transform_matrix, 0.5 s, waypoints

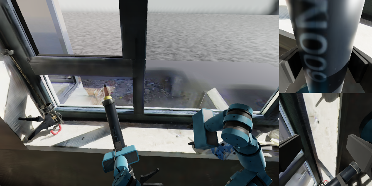R 448 -247 180, 41 12 -90, -91 12 -40, 71. L 433 91 82, 72 14 -68, 28 -95 10, 54. Base. Camera 56 0 708, 81 -1 -59, 0 -100 1
right matrix: -0.058 -0.909 0.413 0.448 -0.985 0.118 0.122 -0.247 -0.159 -0.399 -0.903 0.180; gripper: 0.071
left matrix: 0.630 0.284 0.722 0.433 0.266 -0.953 0.143 0.091 0.729 0.102 -0.677 0.082; gripper: 0.054
base: 0.000 0.000 0.000

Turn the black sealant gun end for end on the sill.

right matrix: -0.057 -0.909 0.414 0.446 -0.986 0.117 0.122 -0.262 -0.160 -0.401 -0.902 0.186; gripper: 0.072
left matrix: 0.632 0.509 0.584 0.444 0.552 -0.825 0.121 0.101 0.543 0.246 -0.803 0.082; gripper: 0.013
